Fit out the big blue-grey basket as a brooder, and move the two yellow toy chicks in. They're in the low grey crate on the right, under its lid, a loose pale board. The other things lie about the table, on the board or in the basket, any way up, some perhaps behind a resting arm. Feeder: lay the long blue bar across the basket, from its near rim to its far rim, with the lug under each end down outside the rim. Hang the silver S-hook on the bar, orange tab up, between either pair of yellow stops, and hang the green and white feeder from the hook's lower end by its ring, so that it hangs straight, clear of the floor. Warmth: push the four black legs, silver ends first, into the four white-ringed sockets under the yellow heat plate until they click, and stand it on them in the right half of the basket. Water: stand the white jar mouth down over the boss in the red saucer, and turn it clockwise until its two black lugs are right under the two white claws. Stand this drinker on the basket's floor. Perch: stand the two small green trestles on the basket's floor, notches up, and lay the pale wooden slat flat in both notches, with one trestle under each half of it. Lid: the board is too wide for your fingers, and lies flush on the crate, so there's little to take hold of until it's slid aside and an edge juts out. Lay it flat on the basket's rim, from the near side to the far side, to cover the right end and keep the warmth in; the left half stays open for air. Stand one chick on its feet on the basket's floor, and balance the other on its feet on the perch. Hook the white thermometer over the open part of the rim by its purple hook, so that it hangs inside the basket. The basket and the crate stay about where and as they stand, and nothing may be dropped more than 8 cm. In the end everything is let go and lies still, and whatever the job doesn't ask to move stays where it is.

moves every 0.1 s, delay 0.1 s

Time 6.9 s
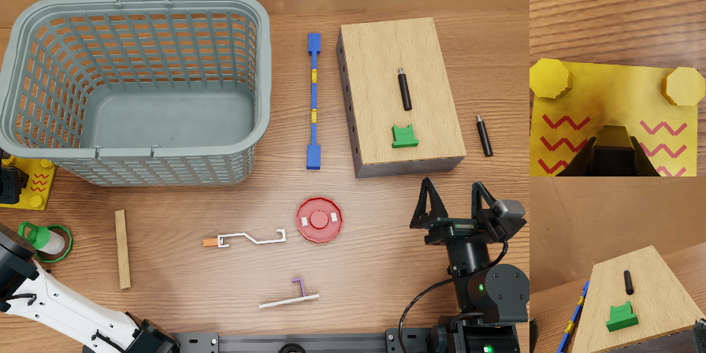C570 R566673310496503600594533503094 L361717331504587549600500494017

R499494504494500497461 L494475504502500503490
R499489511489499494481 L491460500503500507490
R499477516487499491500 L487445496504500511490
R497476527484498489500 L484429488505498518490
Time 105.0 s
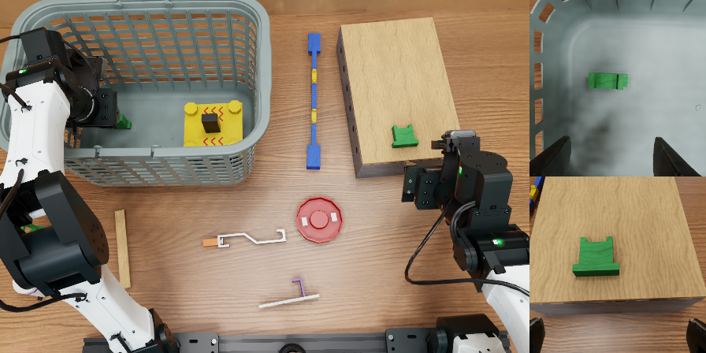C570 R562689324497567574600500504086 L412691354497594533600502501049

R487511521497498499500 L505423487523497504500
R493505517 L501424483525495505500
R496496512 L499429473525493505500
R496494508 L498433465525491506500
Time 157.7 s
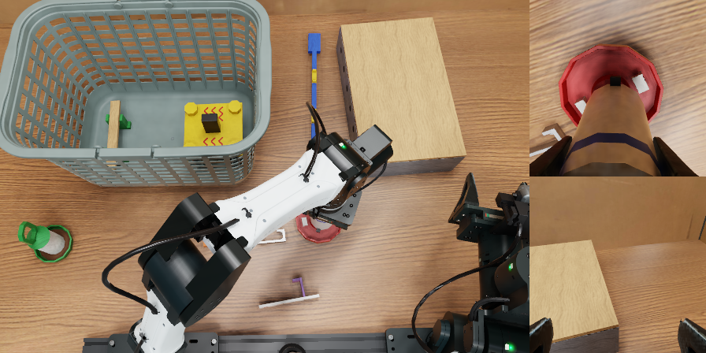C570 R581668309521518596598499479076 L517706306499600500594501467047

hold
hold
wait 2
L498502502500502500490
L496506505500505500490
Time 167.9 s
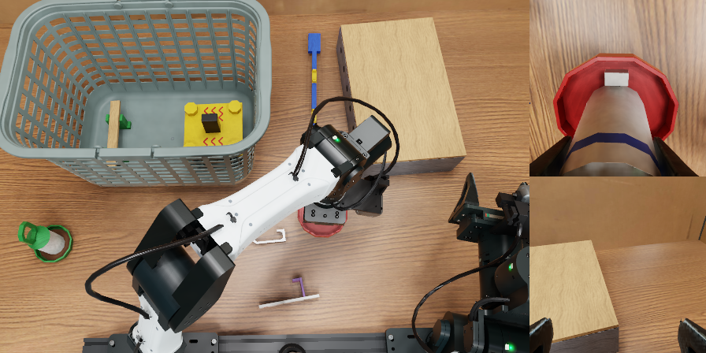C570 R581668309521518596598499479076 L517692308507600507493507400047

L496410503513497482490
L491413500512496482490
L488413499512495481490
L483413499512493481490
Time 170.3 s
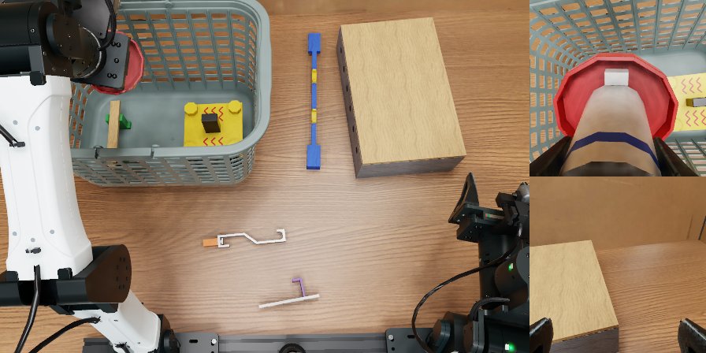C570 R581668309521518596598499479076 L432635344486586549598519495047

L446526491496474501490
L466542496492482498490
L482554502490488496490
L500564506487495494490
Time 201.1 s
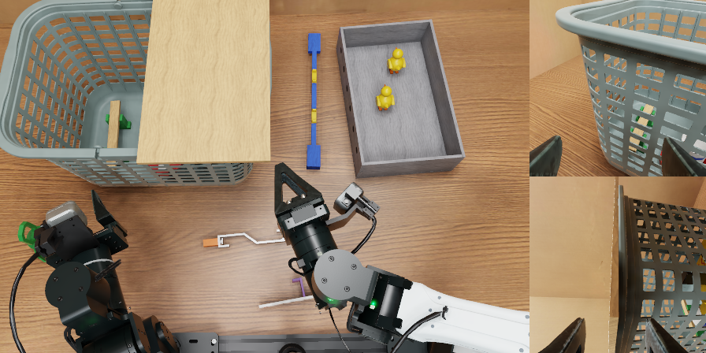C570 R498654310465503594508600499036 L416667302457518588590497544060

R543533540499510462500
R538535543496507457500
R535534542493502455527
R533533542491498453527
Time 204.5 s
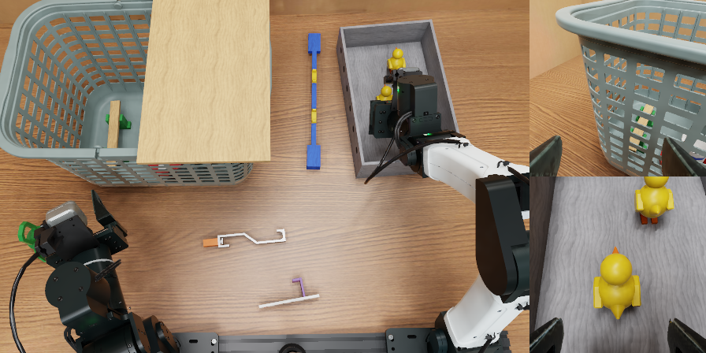C570 R554710365498571571600500503063 L416667302457518588590497544060

R499520518
R498519517
R498514513
R499510510
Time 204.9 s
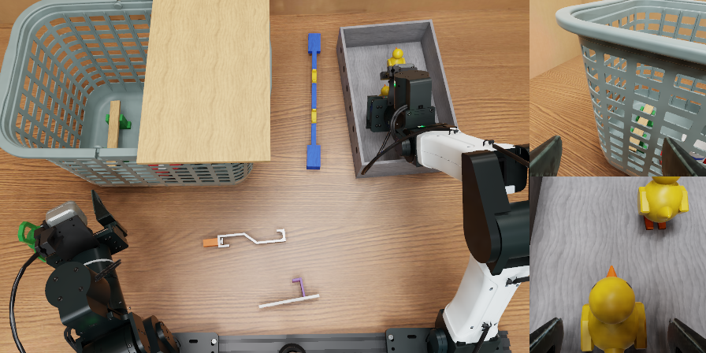C570 R554717371498571570600500503063 L416667302457518588590497544060

R499506505
R499502503
hold
hold
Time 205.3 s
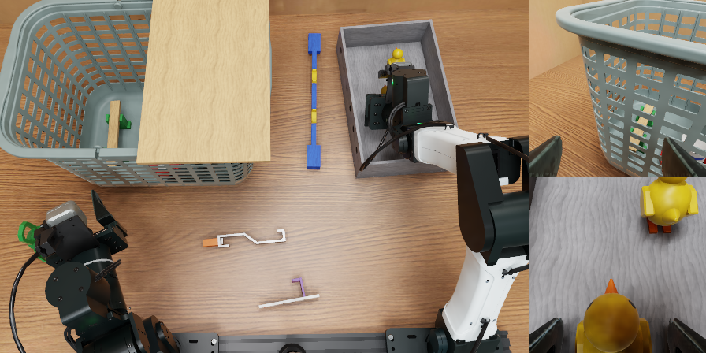C570 R554718372498571571600500503063 L416667302457518588590497544060

hold
hold
hold
R500501499500499499460
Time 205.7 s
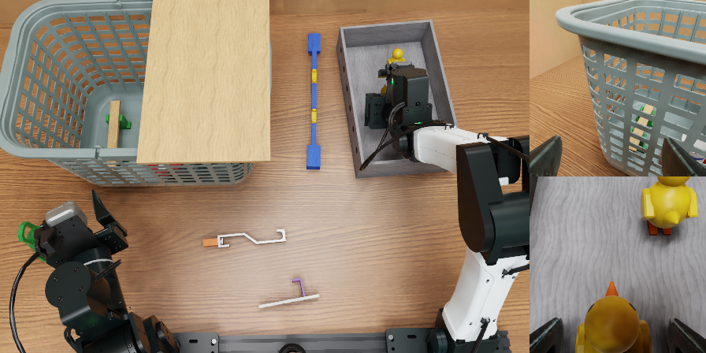C570 R554718372498571571600500504063 L416667302457518588590497544060

R500501499500499500460
R500501499500499500460
R500501499500499500465
R501501499500500500465
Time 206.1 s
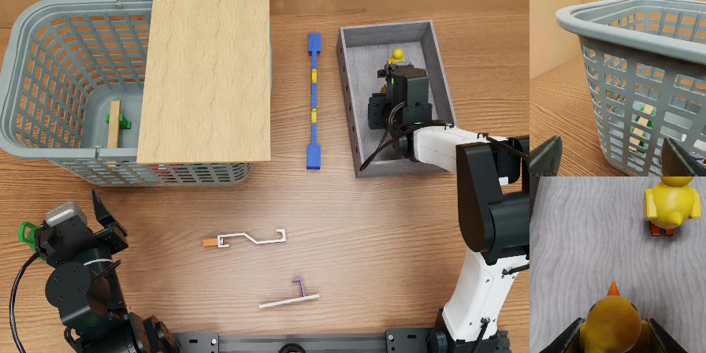C570 R554718372497571571600499505036 L416667302457518588590497544060

R501501499499500500465
R501502498
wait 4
R500493499
R500485499
R498476490
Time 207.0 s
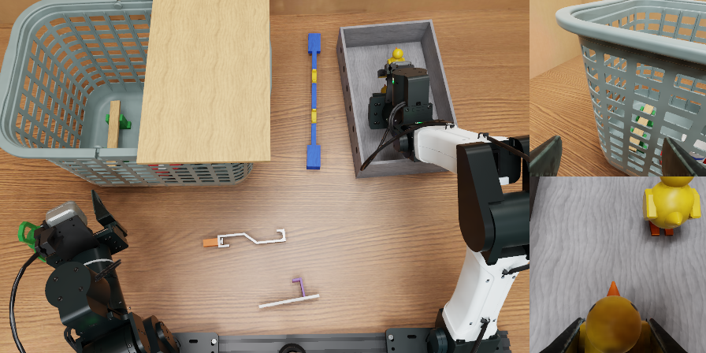C570 R554718372497571570600499505036 L416667302457518588590497544060

R496467481501498500490
R491452473506496500490
R485442467509495501490
R476441461511492501490
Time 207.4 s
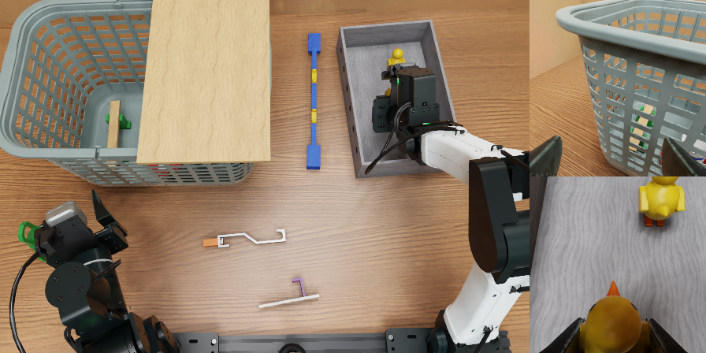C570 R554709365497572570600499506036 L416667302457518588590497544060

R467446457511489501490
R460460452509486501490
R457471449507484501490
R454485447503482501490
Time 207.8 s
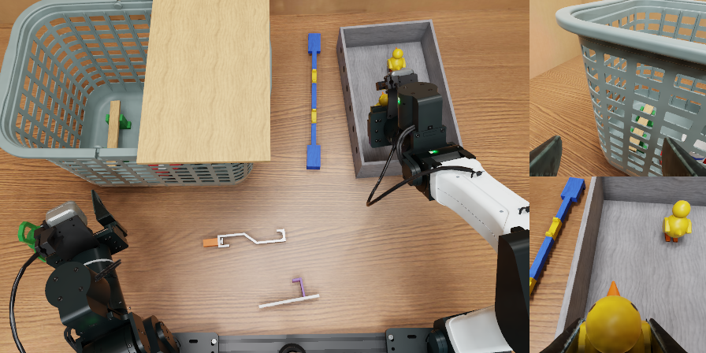C570 R543694351486564576598499519036 L416667302457518588590497544060

R453494446501481501490
R454506447499481500490
R456516448498481500490
R465533455495484498490
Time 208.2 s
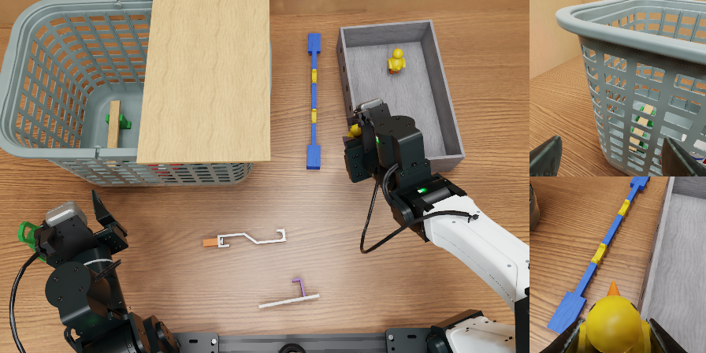C570 R530695337473564572593499536036 L416667302457518588590497544060

R472546462493487497490
R482550474493491496490
R490555480492494495490
R496544488496497497490
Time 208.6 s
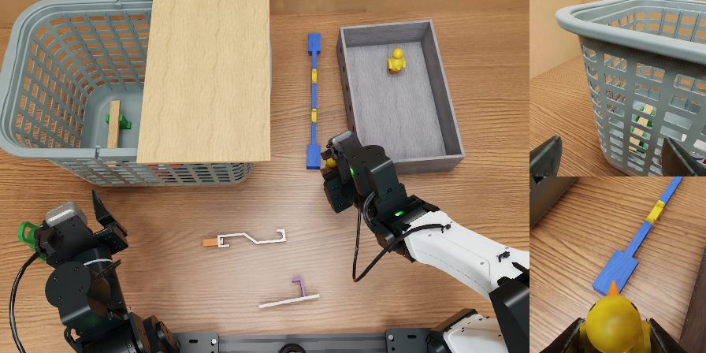C570 R521708328466569563588500548036 L416667302457518588590497544060

R497534493
R497523494
R497516495
R498509494
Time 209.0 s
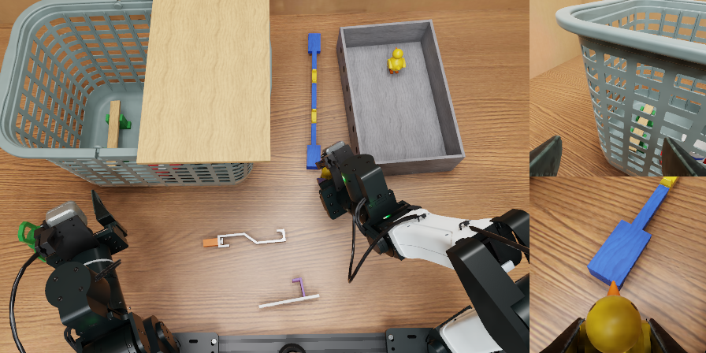C570 R521718328466571562588500548036 L416667302457518588590497544060

R498504494
R498502494
R498502494
R498502494
R498502494
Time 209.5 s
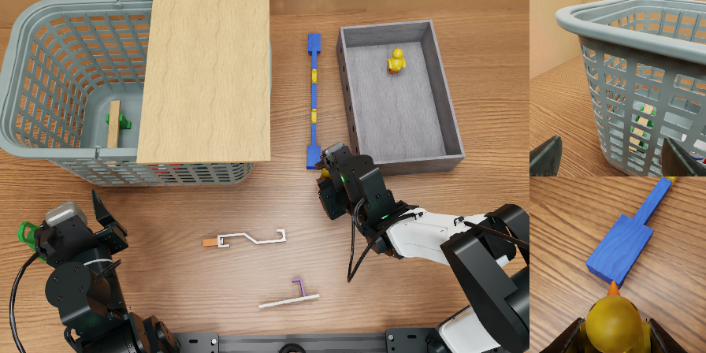C570 R521719328466571562587499549036 L416667302457518588590497544060

R498502494
R498501495
R499500498
hold
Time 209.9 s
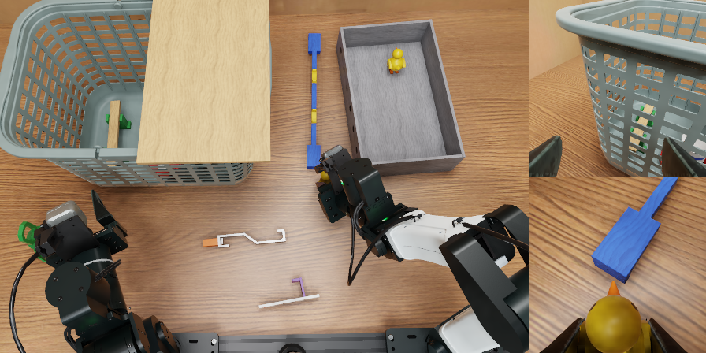C570 R520720326466572561587499550036 L416667302457518588590497544060

hold
hold
R500498500501501501520
R500498500501501501520
R500499500501501500518
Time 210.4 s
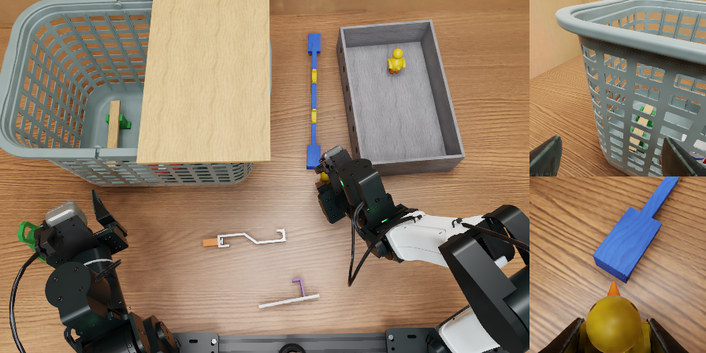C570 R520720326465571561587499550053 L416667302457518588590497544060

hold
hold
hold
R503494497 L507489499501502500500
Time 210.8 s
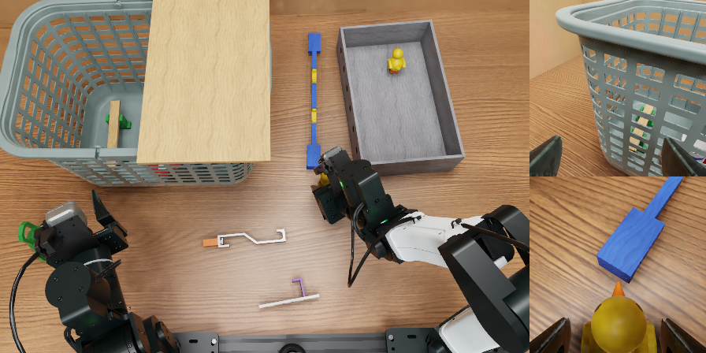C570 R520720326465571561586499550054 L416667302457518588590497544060

R505487494 L515478499501504499500
R512478487501501501500 L530465498499509495500
R518471482501502502500 L539452497499512492500
R530467481502506503500 L545449499497515485500
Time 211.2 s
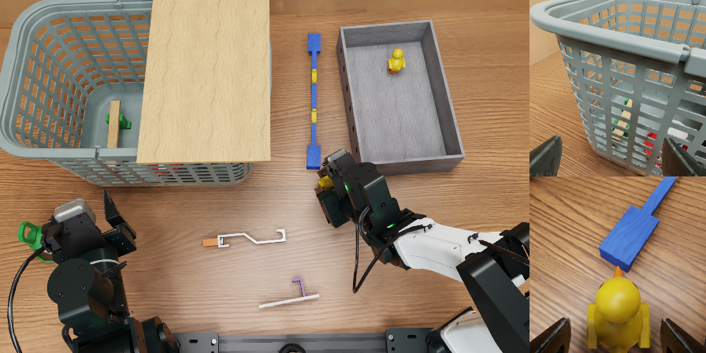C570 R522716322465571561586499550054 L424664302466525591593496536060

R538465483504509505500 L547450502495515481500
R549462492508514506500 L551452510493515476500
R553462496510516506500 L554455516491514473500
R555461498512518506500 L556462521488511472500
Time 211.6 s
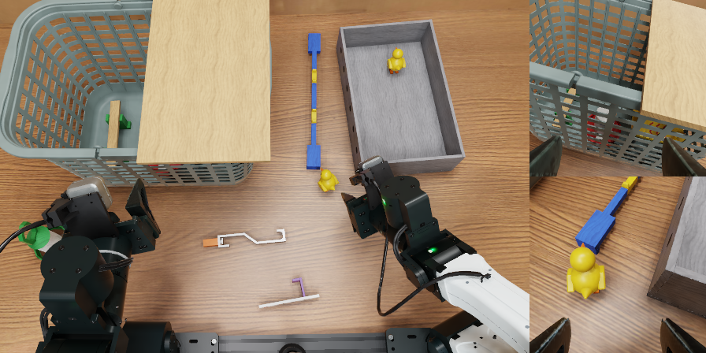C570 R535704317470566569591499540054 L442650303494539592597481514060

R554461496513518506500 L558466523486509472500
R554461494515519504500 L560470523485507474500
R554461492517519503500 L562472522485506475500
R555462488518521501500 L565476519484505477500
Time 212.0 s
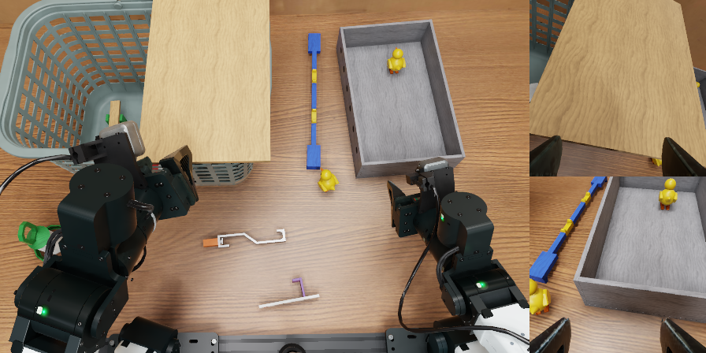C570 R554689316484549585598500518054 L462641311517555582592460507060

R555463485518522500500 L568480517484505478500
R551466483517521500500 L570486514483504481500
R548467482517521499500 L570493513482503483500
R535479485511516499500 L569500510481501486500
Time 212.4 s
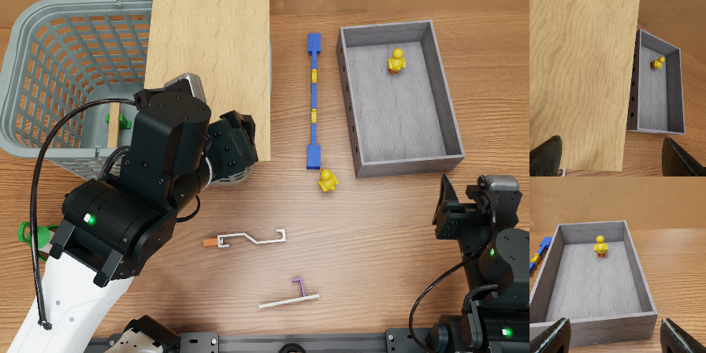C570 R575672310511523597599500488054 L488638319534568565584447511060

R524486489507512499500 L568507508480500489500
R514497494502507499500 L565520506479499494500
R509501497500504500500 L561529505479498497500
R506504498499503500500 L553539504479497501500
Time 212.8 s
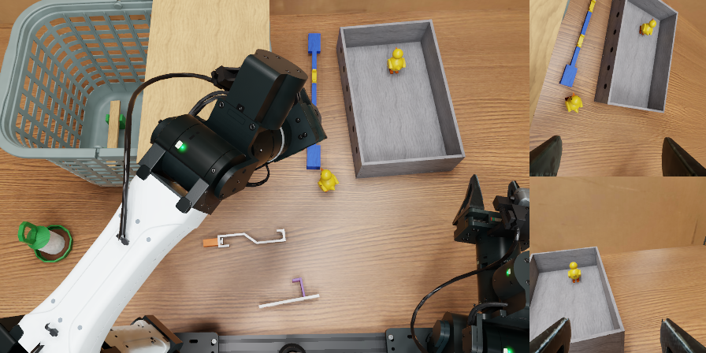C570 R579667308519515597598500481054 L507644322538578550582447521060

R504505499 L547545503480496504500
R503504499 L538552502480496507500
R503504499 L532556502481495509500
R503503499 L522560503481495511500
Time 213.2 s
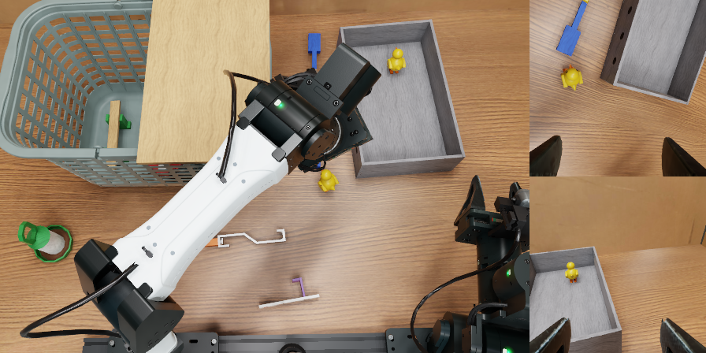C570 R580667308520515597598500480054 L521662323529591530586461535060

R503502499 L515563503482494512500
R502501500 L505564504483493513500
L498563505483493514500
L493558504486494512500
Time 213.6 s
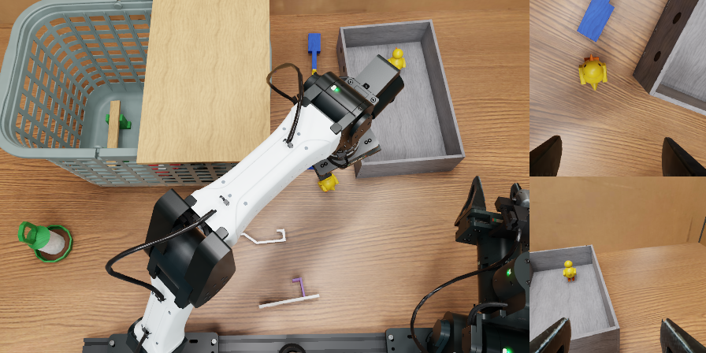C570 R580668308521516597598500479054 L524688324509599508588489546060

L493553503490495510500
L493536502494496505500
L493525500496496503500
L493515499498497502500
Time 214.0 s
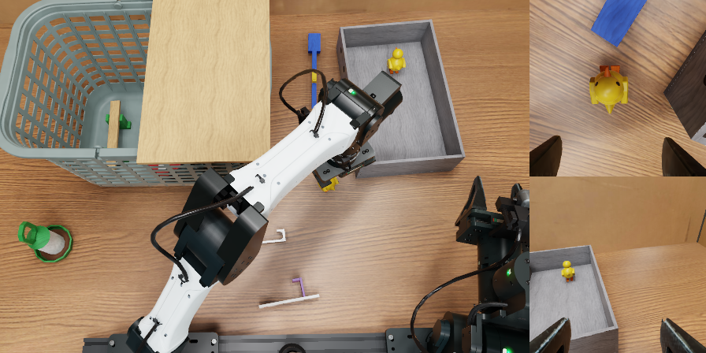C570 R581668308521516596598500478054 L523700324501600501588498548060

L494511499498497502500
L495507500498498502500
L496506500498498501500
L496505500
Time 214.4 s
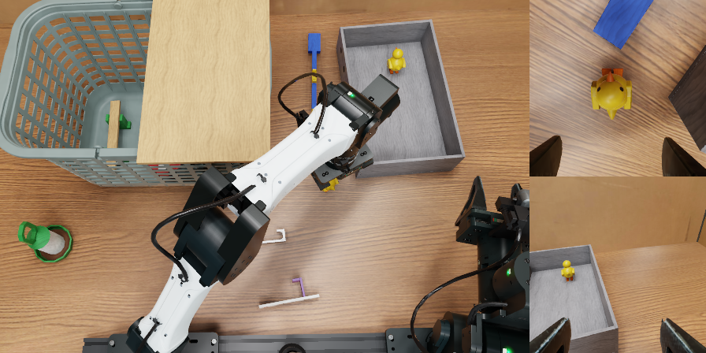C570 R581668308521516596598500478054 L523702324501600500587499549060

L496505500
L496505500
L497505499
L498505498
L499504498
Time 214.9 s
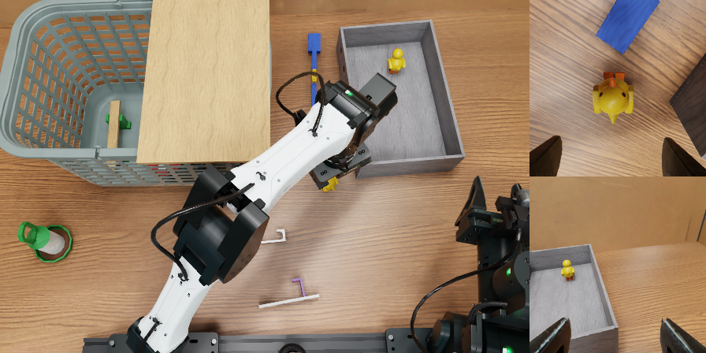C570 R581668308521516596598500478054 L522703325500600499586500550060

L499502499
hold
hold
hold
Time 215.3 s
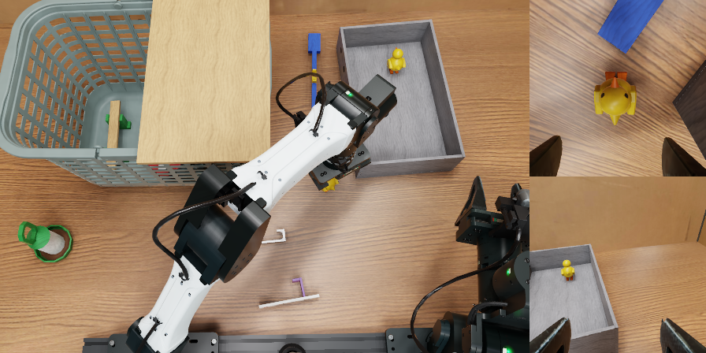C570 R581668308521516596598500478054 L522703324500600499586500550060

L500505500
L500511501
L500519502500499500500
L500525502
L499527501
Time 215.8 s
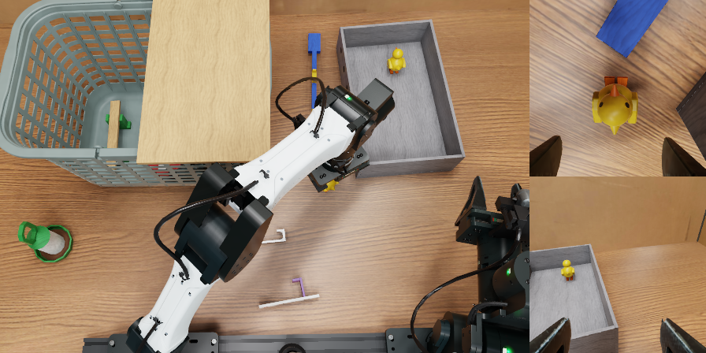C570 R581668308521516596598500478054 L522707325500600499586500551060

L499527500
L500520500
L500514500
L501506501
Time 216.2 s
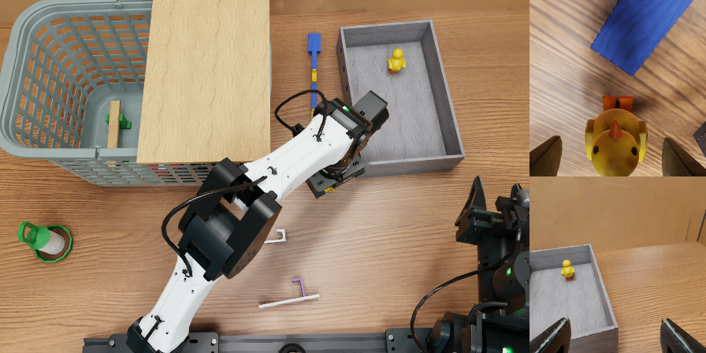C570 R581668308521516596598500478054 L521717324499600498586502551060

L501502501
L502500502
L502500502
L502499502
L502499502
L502499502
L501499502
hold
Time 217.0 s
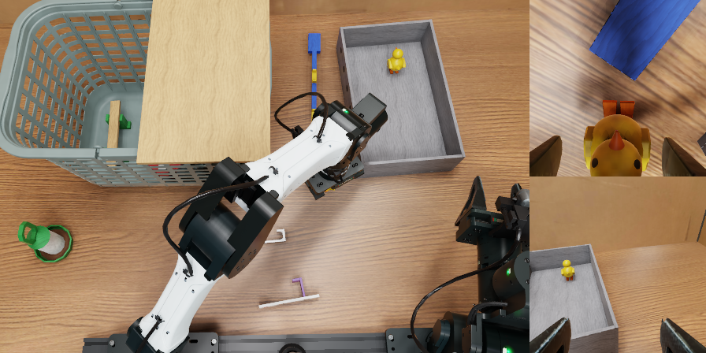C570 R581668308521516596598500478054 L521717324500600498586501551060

L501499501501500500460
L501500501501500500460
L500500501501500500461
L500499500500500500465
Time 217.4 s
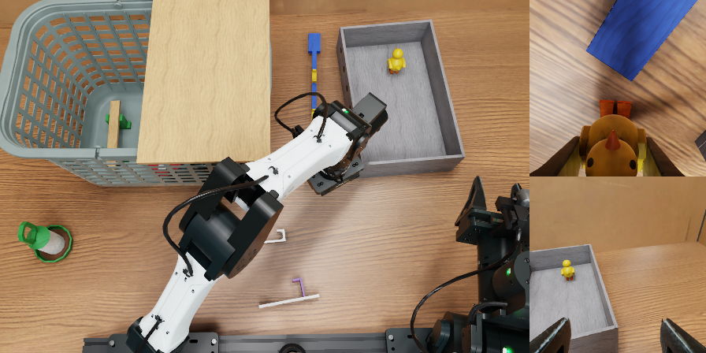C570 R581668308521516596598500478054 L522717325500600499586501551036

L499499499500500501465
L499500499500500501465
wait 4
L502488502502500499490
L504477504503500498490
L504461504504501498490
L506446506506502497490
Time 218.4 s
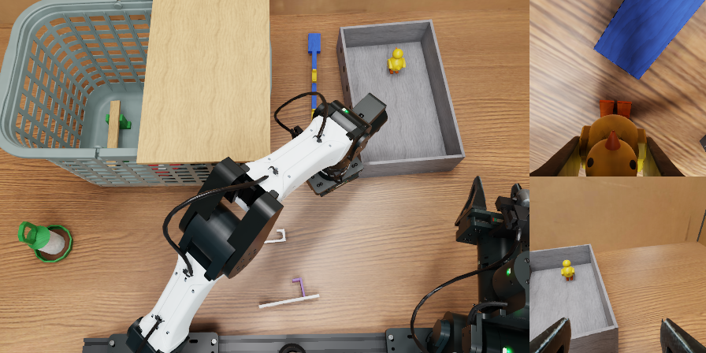C570 R581668308521516596598500478054 L521716324498600496586504552036

L508430507508504495490
L508418507511505493490
L509407510515505488490
L509402511517505485490
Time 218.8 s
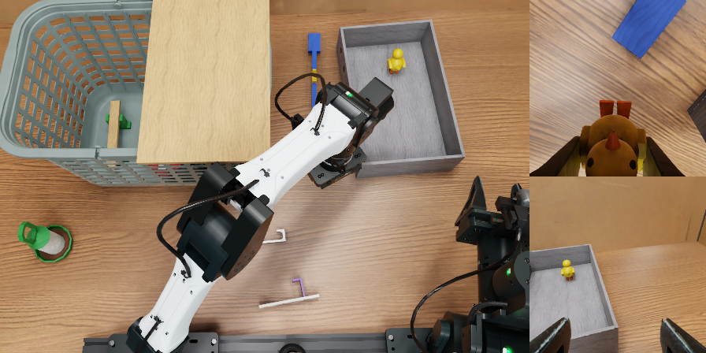C570 R581668308521516596598500478054 L520703324498600497586503551036

L506403512518505483490
L503406513518504482490
L497409513519504482490
L491409515520503481490
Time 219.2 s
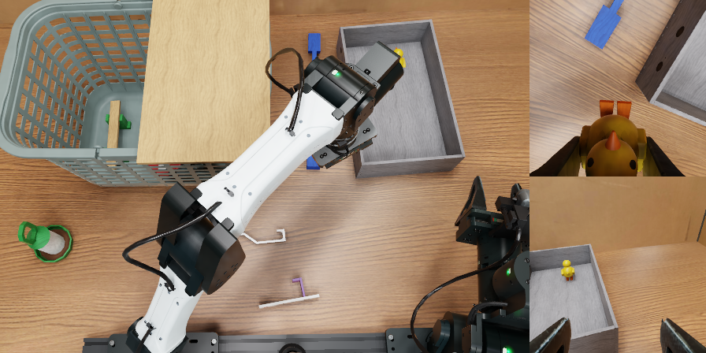C570 R581668308521516596598500478054 L523678328512599513586484548036

L481411516520503482490
L475412516521503483490
L465421515520502486490
L458431513519502490490
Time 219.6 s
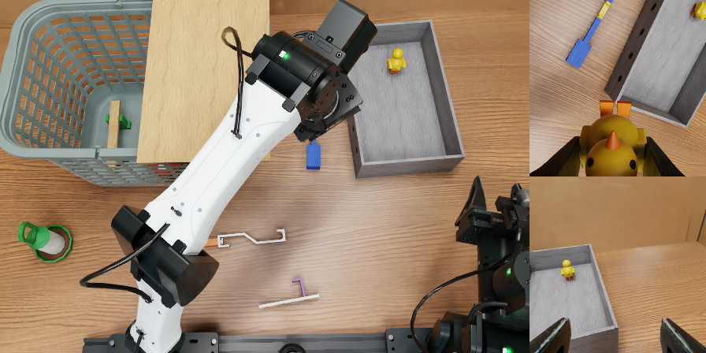C570 R581668308521516596598500478054 L516657334525592529581464545036

L450438511519501493490
L446444509519501496490
L441453506517500500490
L438460505516500503490
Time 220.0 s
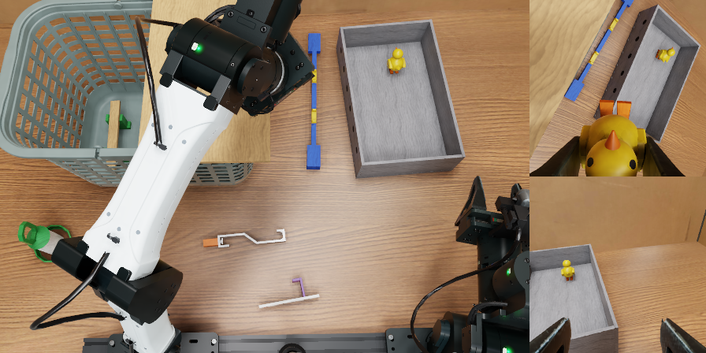C570 R581668308521516596598500478054 L499641341528584546576451542036

L436467502515499505490
L434472500514498507490
L433476497513497509490
L433480495512497510490
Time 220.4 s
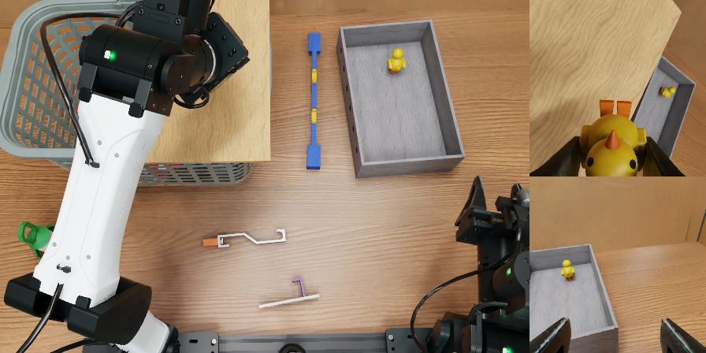C570 R581668308521516596598500478054 L477634344520579557575450543036

L433487494509497512490
L433493494507496513490
L435505499502496514490
L437515502499496514490
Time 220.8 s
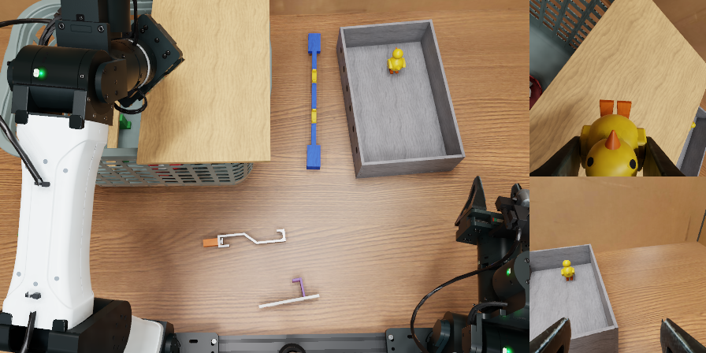C570 R581668308521516596598500478054 L453634345507578563575455548036

L442525506495496512490
L446532508492497511490
L454542513489498508490
L459551515487498506490
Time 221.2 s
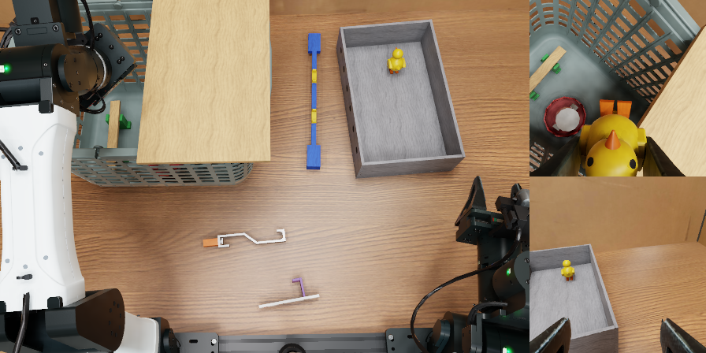C570 R581668308521516596598500478054 L434643348494582557575466557036

L468557514485499503490
L473559512484500502490
L480561508483501500490
L485562505483501498490
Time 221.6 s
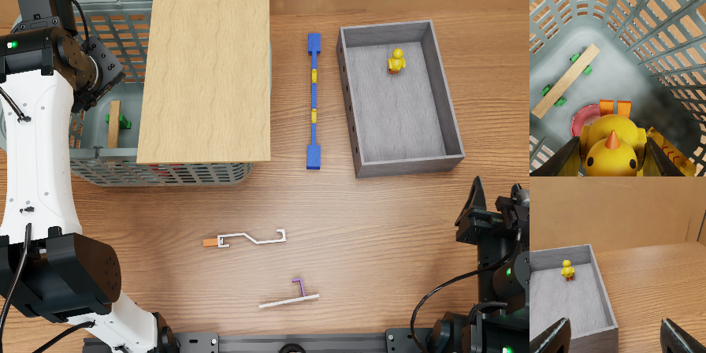C570 R581668308521516596598500478054 L423664353491591540572479566036

L490563502482501497490
L495564500482502496490
L500564496481502495490
L502563494482501494490
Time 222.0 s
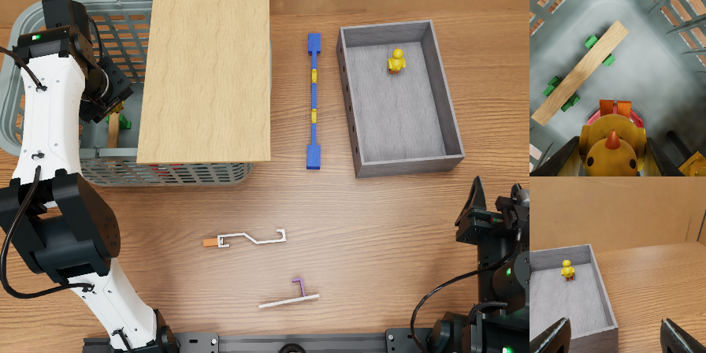C570 R581668308521516596598500478054 L420687354494598518571491570036

L503557494486501495490
L504552495489501495490
L503541496494500496490
L502535497497500497490
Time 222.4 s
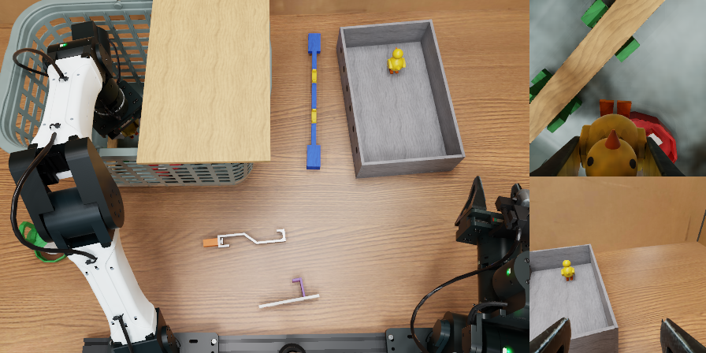C570 R581668308521516596598500478054 L421707352498600500571501571036

L501523498
L501516498
L501508499
L501504499
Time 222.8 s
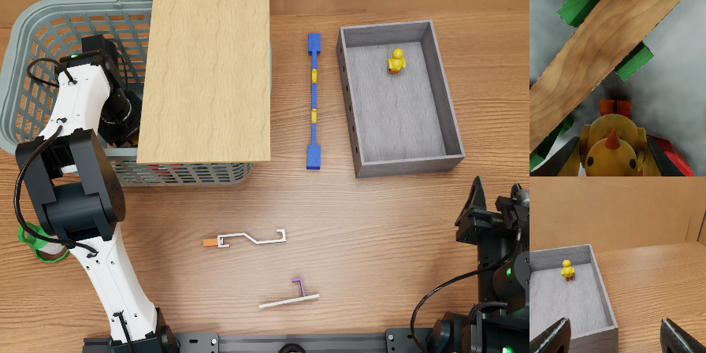C570 R581668308521516596598500478054 L421715351498600498571502571036

L501502499
L500502499
L501502499
hold
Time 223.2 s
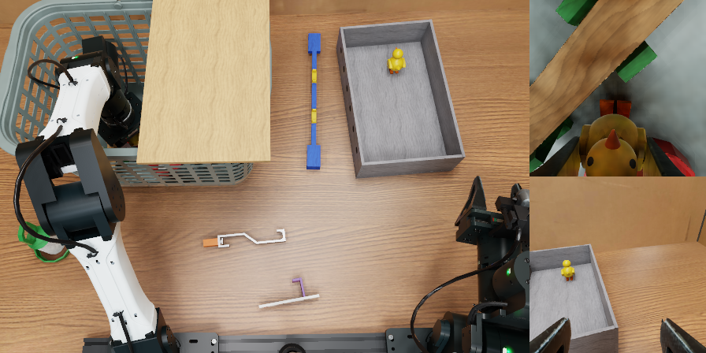C570 R581668308521516596598500478054 L421715351499600498571502571036

hold
hold
hold
hold
